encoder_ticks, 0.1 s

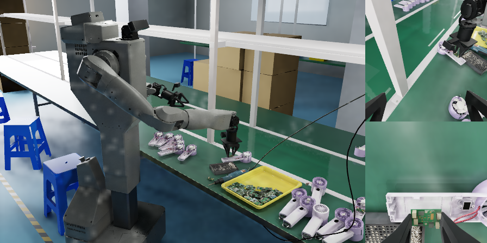R joints -60 -6 81 58 26 -16 78, 630 122 52, 0 0 -100, 80 59 0, 31. L joints -55 1 16 -153 12 30 7, 298 283 270, 94 0 -35, 1 -100 3, 89. Camera 973 -1587 879, -33 88 -34, 94 35 0
1366,1980,2971,2704,2338,1868,2938,31,1425,2060,2226,306,2190,2388,2122,89

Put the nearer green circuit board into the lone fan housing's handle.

1368,1987,2976,2687,2340,1887,2930,25,1425,2060,2226,306,2190,2388,2122,89
